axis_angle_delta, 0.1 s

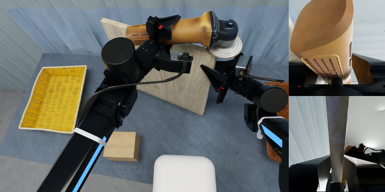R 485 -85 365, 40 85 33, -91 42 1, 17. L 511 -5 498, 80 -60 -4, -1 -8 100, 50. Camera 139 -18 881, 43 18 -88, 6 -98 -17

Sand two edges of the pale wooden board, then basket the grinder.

right rotation: 0.41 0.39 -0.82 0.1; gripper: 0.0
left position: 0.5 1.0 1.7; rotation: 0.01 -0.43 -0.90 5.0; gripper: 0.6
